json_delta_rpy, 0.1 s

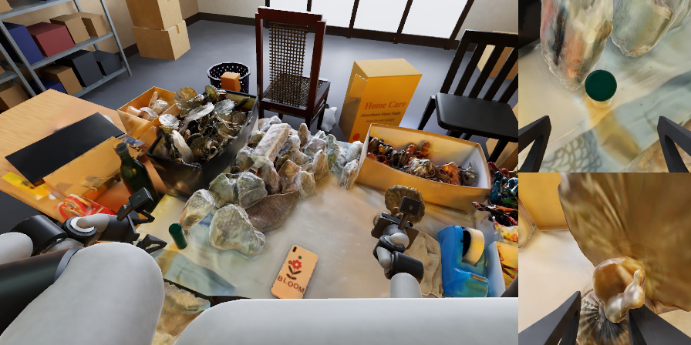R 508 -329 39, 85 -31 -42, -38 -92 -10, 37. L 417 332 120, 37 -55 -75, -82 -57 1, 89. Base. Camera 65 61 695, 70 1 -72, 0 -100 -1

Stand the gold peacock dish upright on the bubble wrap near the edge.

{"right": {"position": {"x": -0.1, "y": -0.1, "z": -0.3}, "grip": 0.39}, "left": {"grip": 1.00}}
